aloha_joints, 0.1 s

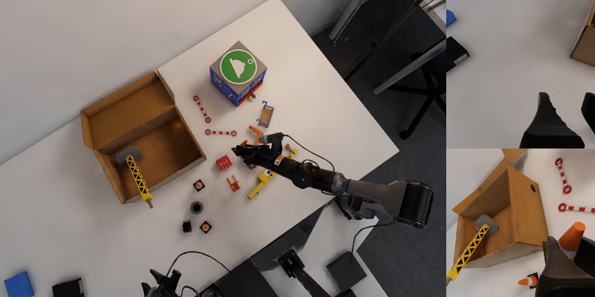R joints 38 83 -45 61 -10 2, 360 -71 176, 76 38 -53, -14 -70 -70, 20. L joints 18 29 -28 3 39 -4, 189 373 208, 72 32 -62, 40 -92 -2, 35. Camera 270 65 1088, 13 -9 -99, -56 -83 0
[0.309, 0.512, -0.480, 0.060, 0.680, -0.071, 0.35, 0.666, 1.455, -0.783, 1.056, -0.172, 0.034, 0.20]

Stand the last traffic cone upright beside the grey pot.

[0.309, 0.512, -0.480, 0.060, 0.680, -0.071, 0.36, 0.931, 1.519, -0.783, 1.067, -0.425, -0.199, 0.00]
